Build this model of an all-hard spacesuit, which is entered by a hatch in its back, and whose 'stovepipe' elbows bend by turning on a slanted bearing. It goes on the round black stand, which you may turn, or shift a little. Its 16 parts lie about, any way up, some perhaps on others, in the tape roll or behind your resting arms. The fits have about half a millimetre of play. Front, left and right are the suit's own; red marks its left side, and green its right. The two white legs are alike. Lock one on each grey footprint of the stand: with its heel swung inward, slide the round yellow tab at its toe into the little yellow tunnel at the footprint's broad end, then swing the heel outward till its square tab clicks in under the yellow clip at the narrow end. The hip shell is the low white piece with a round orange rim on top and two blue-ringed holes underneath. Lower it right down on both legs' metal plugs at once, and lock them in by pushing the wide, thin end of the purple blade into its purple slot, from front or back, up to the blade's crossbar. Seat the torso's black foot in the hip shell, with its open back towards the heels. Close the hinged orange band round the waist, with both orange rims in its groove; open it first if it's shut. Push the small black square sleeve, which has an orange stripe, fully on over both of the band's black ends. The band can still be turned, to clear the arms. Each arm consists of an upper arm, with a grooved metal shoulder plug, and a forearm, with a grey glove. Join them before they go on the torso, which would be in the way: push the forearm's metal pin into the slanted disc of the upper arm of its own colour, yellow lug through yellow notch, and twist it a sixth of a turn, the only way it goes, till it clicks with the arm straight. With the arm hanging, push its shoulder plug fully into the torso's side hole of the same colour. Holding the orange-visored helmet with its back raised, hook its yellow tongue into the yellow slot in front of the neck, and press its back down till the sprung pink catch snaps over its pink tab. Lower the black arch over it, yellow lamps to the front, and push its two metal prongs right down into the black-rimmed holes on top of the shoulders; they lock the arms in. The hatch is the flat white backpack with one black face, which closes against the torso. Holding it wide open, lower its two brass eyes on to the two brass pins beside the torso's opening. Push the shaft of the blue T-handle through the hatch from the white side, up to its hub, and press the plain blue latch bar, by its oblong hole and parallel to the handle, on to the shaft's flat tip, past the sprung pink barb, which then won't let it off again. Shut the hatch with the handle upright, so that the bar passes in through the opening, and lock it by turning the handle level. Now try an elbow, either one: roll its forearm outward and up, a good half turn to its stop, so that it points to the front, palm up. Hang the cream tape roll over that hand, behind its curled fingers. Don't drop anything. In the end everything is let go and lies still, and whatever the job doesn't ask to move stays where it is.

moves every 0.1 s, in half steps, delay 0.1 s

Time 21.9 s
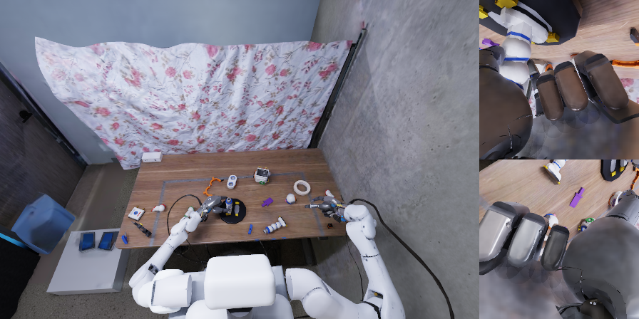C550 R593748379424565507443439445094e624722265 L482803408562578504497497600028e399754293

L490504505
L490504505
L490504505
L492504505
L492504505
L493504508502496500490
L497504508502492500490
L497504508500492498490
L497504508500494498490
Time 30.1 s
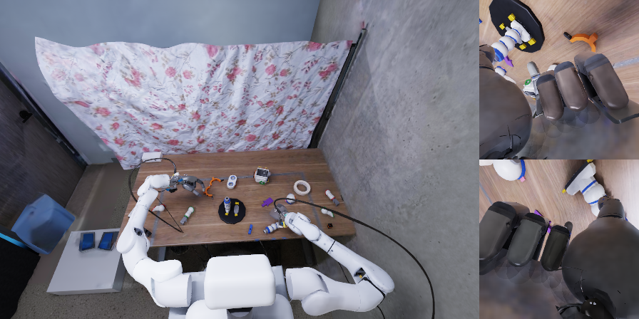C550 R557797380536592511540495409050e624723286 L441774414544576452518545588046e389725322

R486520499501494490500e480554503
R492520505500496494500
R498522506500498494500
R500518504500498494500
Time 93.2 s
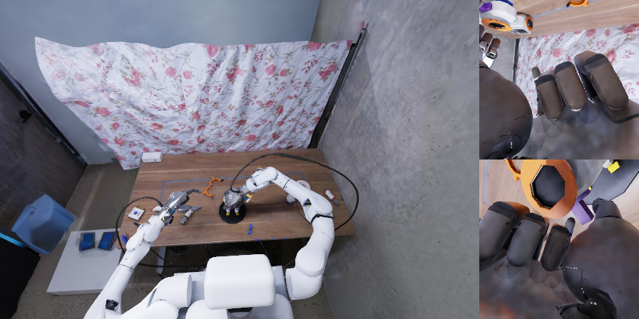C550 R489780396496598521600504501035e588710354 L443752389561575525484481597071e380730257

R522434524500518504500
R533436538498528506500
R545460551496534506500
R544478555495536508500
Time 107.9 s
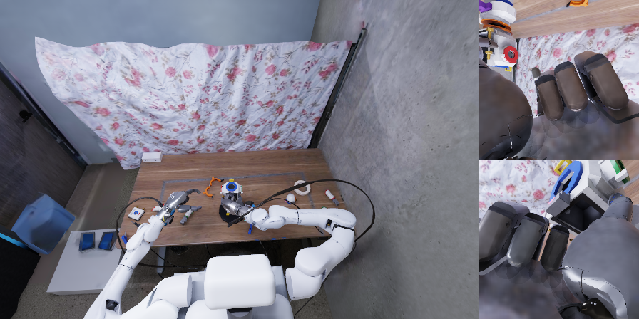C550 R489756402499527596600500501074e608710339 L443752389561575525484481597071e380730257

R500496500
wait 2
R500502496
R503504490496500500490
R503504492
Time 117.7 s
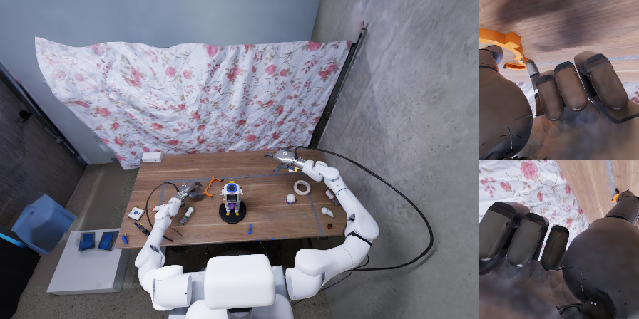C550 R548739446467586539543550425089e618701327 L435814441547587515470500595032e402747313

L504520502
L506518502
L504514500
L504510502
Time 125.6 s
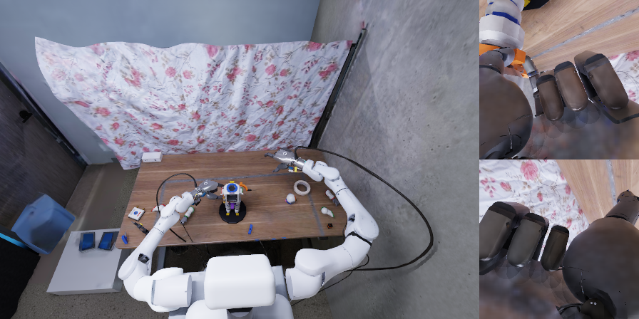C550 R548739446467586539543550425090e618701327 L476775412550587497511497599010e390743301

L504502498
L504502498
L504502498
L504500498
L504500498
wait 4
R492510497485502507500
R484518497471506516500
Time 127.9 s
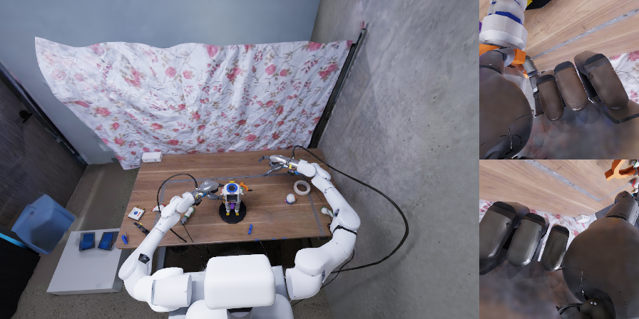C550 R535752443431570484518496402079e608710339 L477775412550587497511497599010e390743301

R482538493465506518486
R480538495465506518490
R480536495467508518486
R480536493467508518490
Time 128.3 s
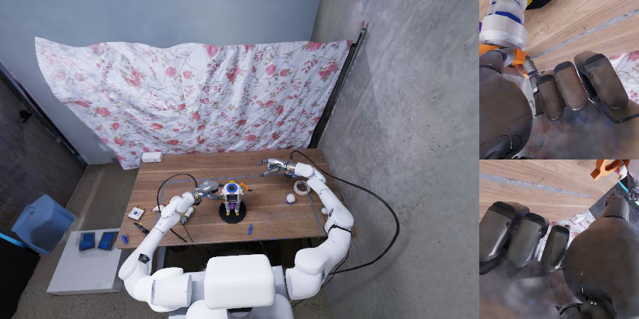C550 R531757442421554472516474405057e604714341 L477775412550587497511497599010e390743301

R482538493467506518486
R480536493467506518490e473534508
R480534495467508520490
R480530495466508522493
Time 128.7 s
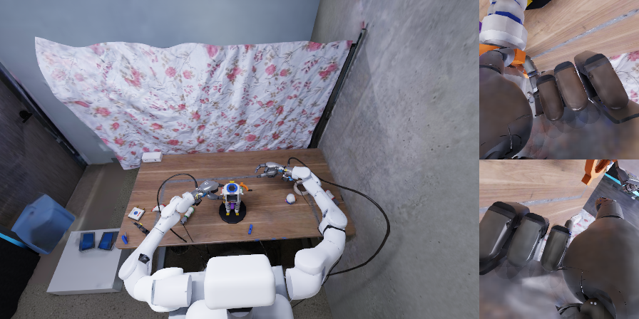C550 R527763441413535465517455412038e600719343 L477775412550587497511497599010e390743301

R482534495467506518500
R482532495467506518500
R482530495467508520500
R482530493465508520500
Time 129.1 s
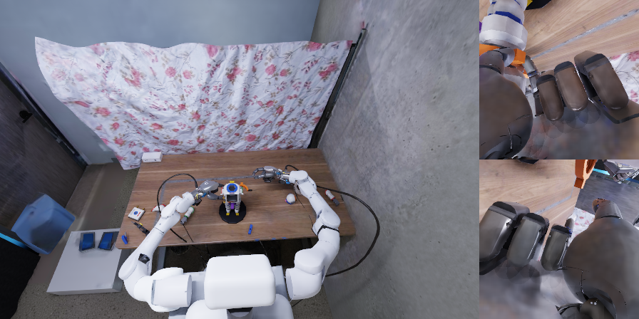C550 R523768440408513464521438424035e594724344 L477775412550587497511497599010e390743301

R479532491465506518500
R475528490467506518500
R465520490471506516500
R463516487475506514500
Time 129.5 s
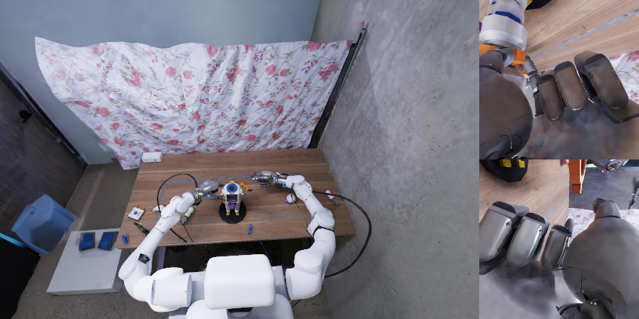C550 R518772439406493468526425440035e591727344 L477775412550587497511497599010e390743301

R463510485479504513500
R477508488488500505500
R483504491496500502500
R482498493
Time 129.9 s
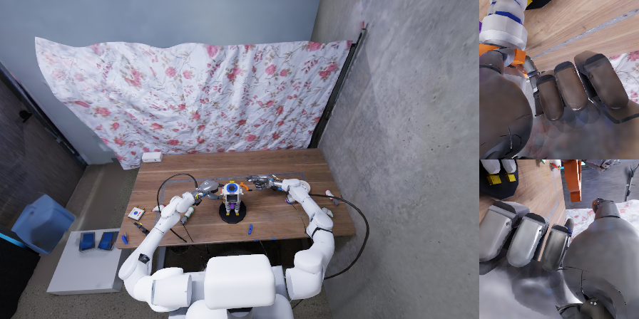C550 R512773437406485471529421446035e590729343 L477775412550587497511497599010e390743301

R483498491498500502500
R486500493
R488500493496500502500
R488500493
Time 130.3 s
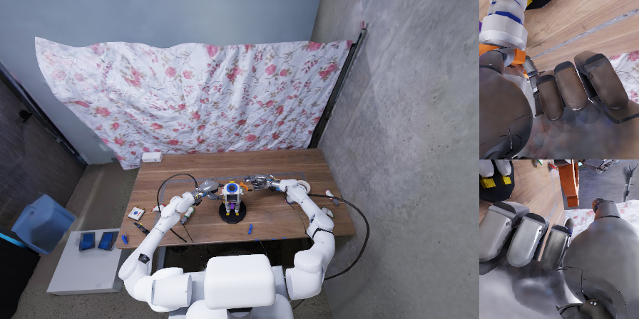C550 R509772436406484471530421447035e591730343 L477775412550587497511497599010e390743301

R488502493
R492502495
hold
hold
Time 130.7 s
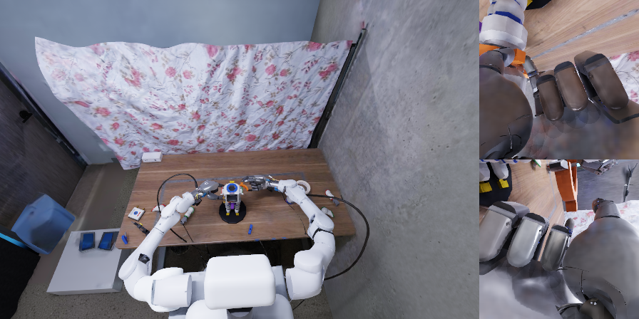C550 R507772435406483471530420448035e592730342 L477775412550587497511497599010e390743301

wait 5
R492496493498506502500
R483494487498510502500
R496498474498510500500
R512500469498512500500
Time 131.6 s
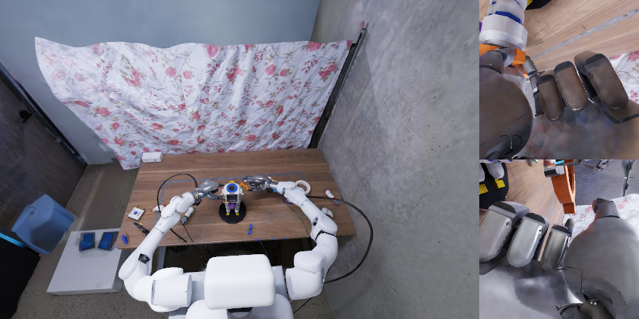C550 R506771434404482477527420447035e597731337 L477775412550587497511497599010e390743301

R522502465500516500500
R521504463500516500500
R517504455500516500500
R515504451500518500500
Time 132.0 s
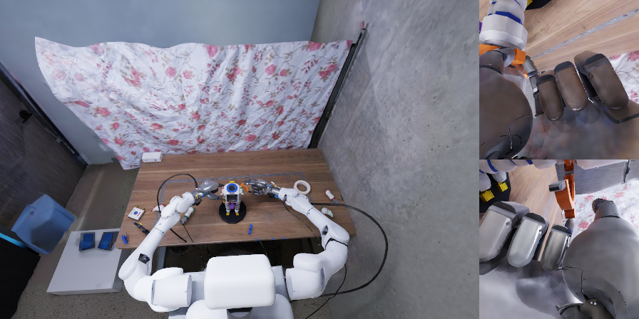C550 R510771429402483491520420443035e607730327 L477775412550587497511497599010e390743301

R510504447498518500500
R504504446498518500500
R498502444500518500500
R492502443500518500500
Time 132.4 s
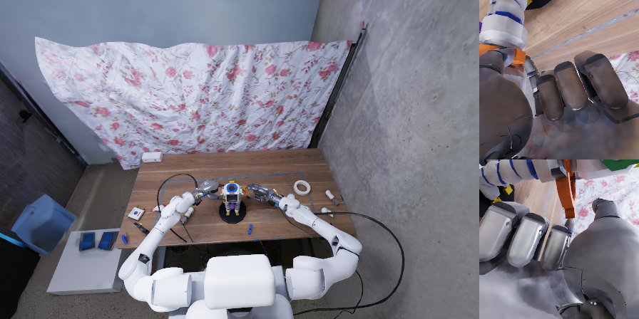C550 R513771419402483508509420441035e615728315 L477775412550587497511497599010e390743301

R488502443498516502500
R484502445498516502500
R479502452498514502500
R477502458498510502500
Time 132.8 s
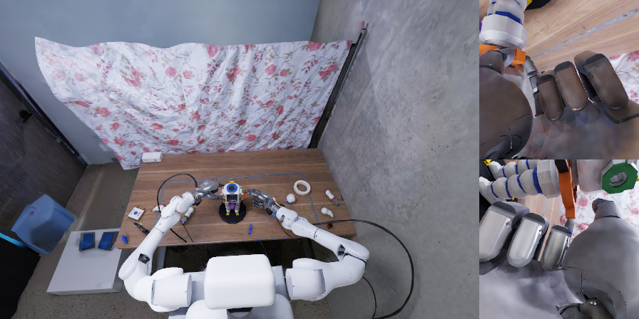C550 R512771412403483519502420441035e618728309 L477775412550587497511497599010e390743301

R478500462500510502500e500518474
R480500465500512502500e498522474
R480500473498510502500
R481500479498508502500
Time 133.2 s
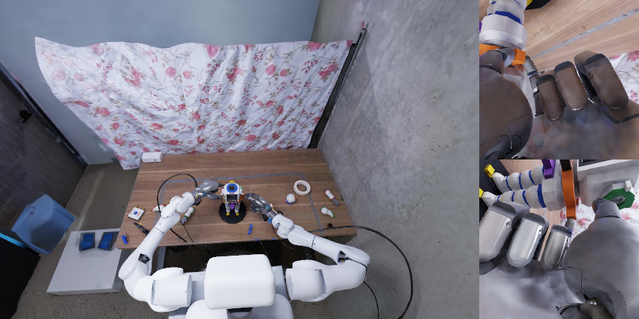C550 R508772406405484527497419441035e618730305 L477775412550587497511497599010e390743301

R483496483500506502500
R481496483500506502500
R487496489
R487498489500502502500
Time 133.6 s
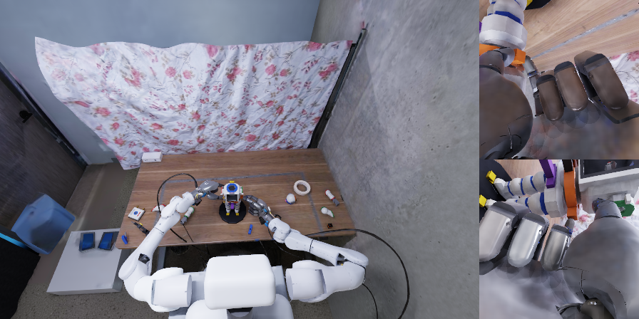C550 R506772404407484532494419442035e617733304 L477775412550587497511497599010e390743301

R489498491502504502500
R487496489500504502500
R487496489500504502500
R487496489e493518487
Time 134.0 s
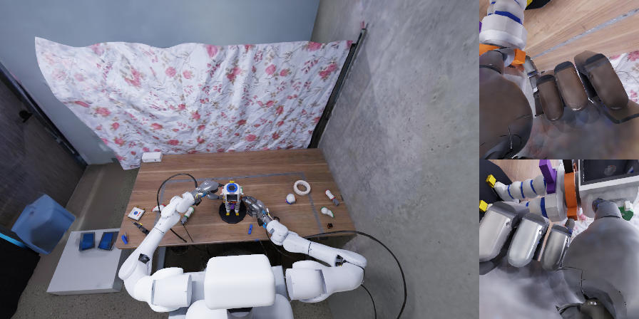C550 R505771403408484535492419441035e616735303 L477775412550587497511497599010e390743301

R487498489500504502500e491520487
R494498496
R494498496
R494498496
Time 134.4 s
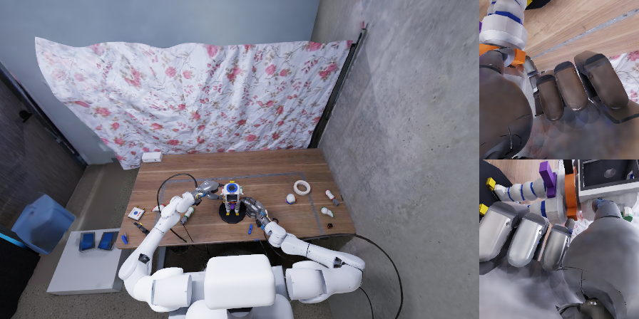C550 R504771402409483537491419442035e615737302 L477775412550587497511497599010e390743301

R496498498
R496498498
R496498498
R496498498
R496498498
R496498498
R496498498 L500500500500500500514
R496498498 L500500500500500500508
R496498498 L496500500500500500519
L490500499500500500515
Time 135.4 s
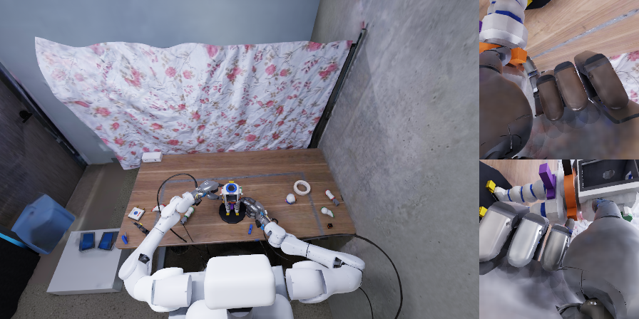C550 R504771401409483537491419442035e615737302 L476775412550587497511497599022e390743301

L492500497500500500507
L496502498
L496502500
hold
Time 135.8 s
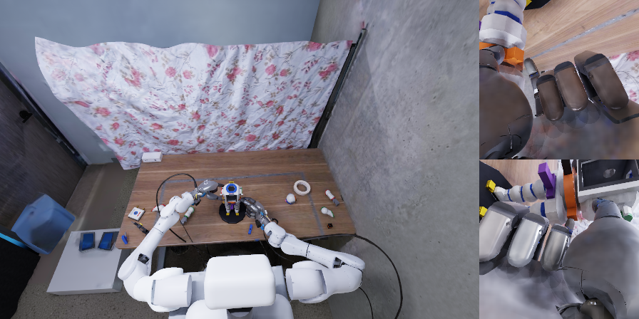C550 R503771401409483537492419441035e615737302 L476775412550587497511497599028e390743301

hold
hold
hold
hold
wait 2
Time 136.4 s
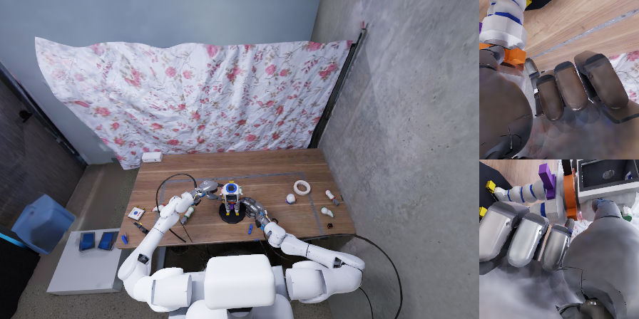C550 R503771401409483537492419441035e616735301 L476775412550587497511497599028e389742300

hold
R530504494500500498500 L476488502
R557508486498500496500 L452474505
R577514485497504490500 L433470511500498500500
R577514483497506486500 L433470511498498498500
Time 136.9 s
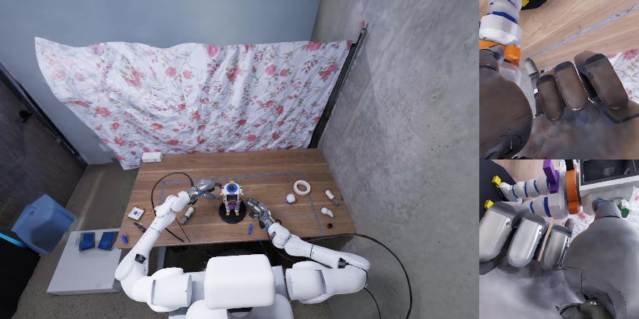C550 R512772399408486537489419442035e620730300 L468770412551586496511498599028e387740300

R569512485499504486500 L439474512496498498500
R569514485497504484500 L437476516494498494500
R573516485495506480500 L433476517493496489500
R573514487496508478500e518442469 L427478519491494489500
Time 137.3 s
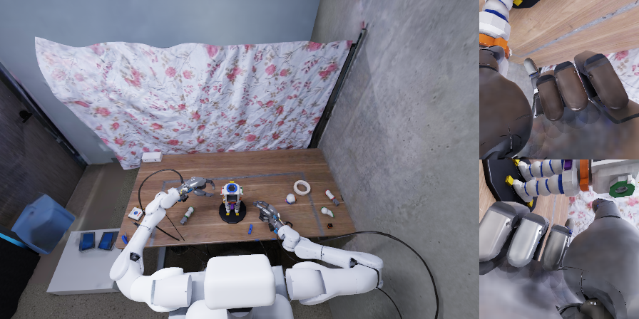C550 R526775396409497540478420445035e625718296 L456765414556583493510502599028e384736300

R573514487496508478500e512460445 L431480517493496489500
R577516483494508476500 L435480520493496489500
R592522480494510472500e509462428 L439482518493496491500
R602522479492510469500e507482402 L449482517495496492500
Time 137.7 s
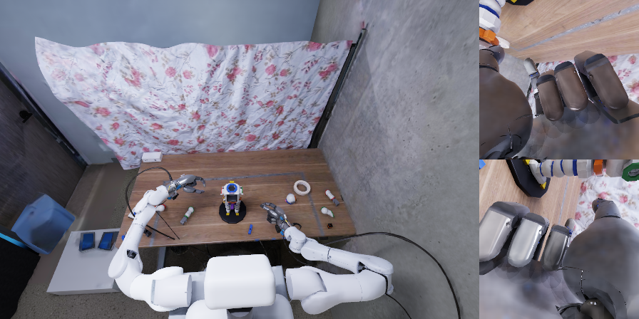C550 R535777394410508543468422447035e627712288 L443762416562577489508508599028e384734302

R612524480492512467500e504498386 L457484513495496492500
R623522482492514467500e502506384 L461486511495496492500
R619518486492514471500 L477490508
R593512488496512478500 L494496506
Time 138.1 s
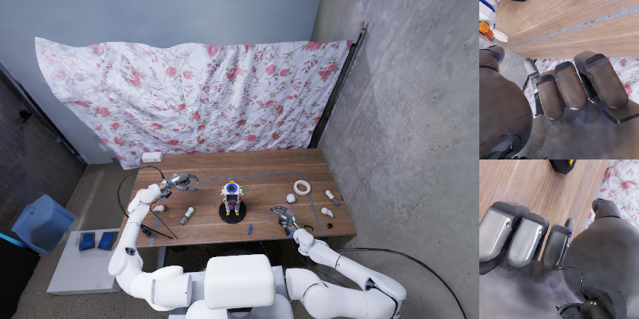C550 R554782390417528548449428454035e627712273 L436759418566574488506511599028e384733304

R575510489497508480500e493504449 L504498502
R573512487495508480500e493506451
R575510489495508480500
R573508491497508480500
